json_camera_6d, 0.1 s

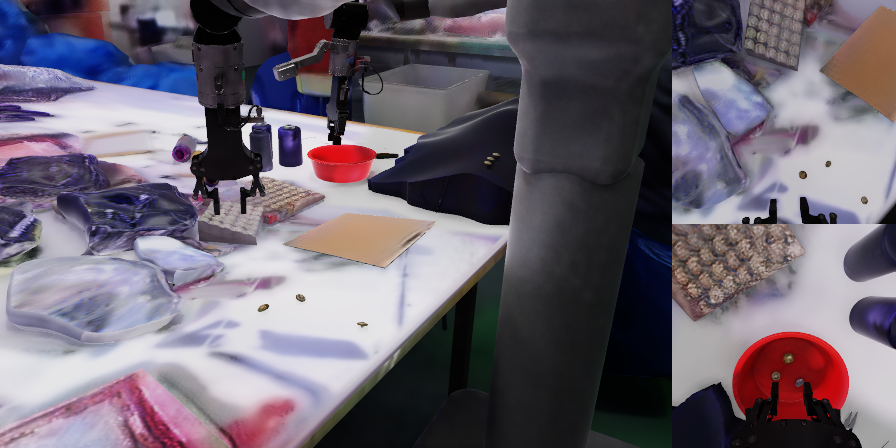R -3 -195 1360, -10 93 36, -30 -37 88, 27. L -140 -30 810, -2 87 49, 99 -5 13, 27. Camera 442, 0 -92 -39
{"right": {"position": [-0.003, -0.195, 1.360], "rotation": [-0.948, 0.017, -0.319, -0.302, -0.372, 0.878], "gripper": 0.027}, "left": {"position": [-0.140, -0.030, 0.810], "rotation": [-0.136, -0.490, 0.861, 0.991, -0.052, 0.127], "gripper": 0.027}}

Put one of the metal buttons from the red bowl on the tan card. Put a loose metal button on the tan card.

{"right": {"position": [-0.003, -0.195, 1.360], "rotation": [-0.948, 0.019, -0.318, -0.302, -0.373, 0.877], "gripper": 0.026}, "left": {"position": [-0.111, 0.012, 0.791], "rotation": [-0.138, -0.482, 0.865, 0.990, -0.057, 0.126], "gripper": 0.026}}
